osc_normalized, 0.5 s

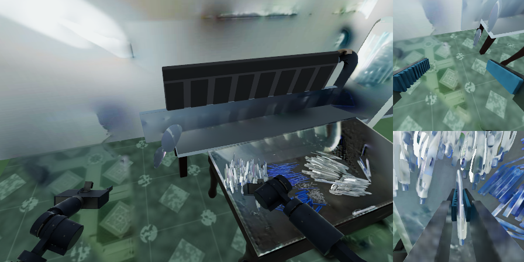R 602 -303 17, 39 -1 -92, -4 -100 0, 9. L 577 411 92, 74 0 -67, -1 -100 0, 92. Base. Camera 150 1 846, 73 -1 -68, 0 -100 2

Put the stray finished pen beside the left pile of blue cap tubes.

[-0.028, 0.017, 0.008, 0.009, -0.006, 0.005, 1.00, 0.001, 0.000, 0.003, 0.000, 0.000, 0.000, -0.99, 0.000, 0.000, 0.000]
